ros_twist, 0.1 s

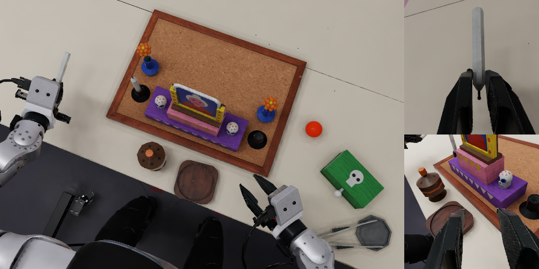R 243 -109 127, 49 81 -34, 81 -56 -18, 31. L 294 356 83, 84 24 -48, 9 -95 -30, 11. Camera 147 -46 849, 21 8 -97, 37 -93 0

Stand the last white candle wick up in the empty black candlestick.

right_twist: {linear: {x: -0.004, y: -0.001, z: -0.006}, angular: {x: 0.00, y: 0.00, z: 0.00}}
right_gripper: {position: 0.031}
left_twist: {linear: {x: -0.010, y: -0.098, z: 0.015}, angular: {x: 0.38, y: -0.23, z: -0.58}}
left_gripper: {position: 0.007}
